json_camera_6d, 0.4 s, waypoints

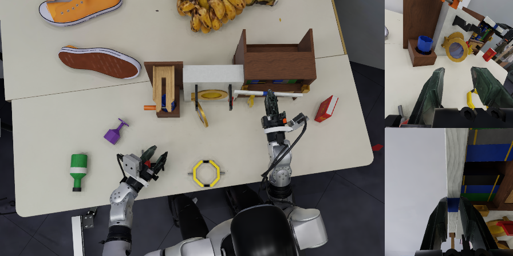R 215 -95 930, -11 -98 15, -2 15 99, 16. L -95 67 982, 58 -76 31, 77 39 -50, 41. Camera 1106, 0 -20 -98
{"right": {"position": [0.215, -0.095, 0.930], "rotation": [0.993, -0.111, 0.035, -0.018, 0.149, 0.989], "gripper": 0.016}, "left": {"position": [-0.095, 0.067, 0.982], "rotation": [-0.259, -0.530, -0.808, 0.775, 0.385, -0.501], "gripper": 0.041}}

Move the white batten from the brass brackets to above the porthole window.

{"right": {"position": [0.195, -0.092, 0.920], "rotation": [0.995, -0.092, 0.041, -0.028, 0.134, 0.991], "gripper": 0.000}, "left": {"position": [-0.094, 0.067, 0.982], "rotation": [-0.260, -0.530, -0.807, 0.774, 0.385, -0.502], "gripper": 0.041}}
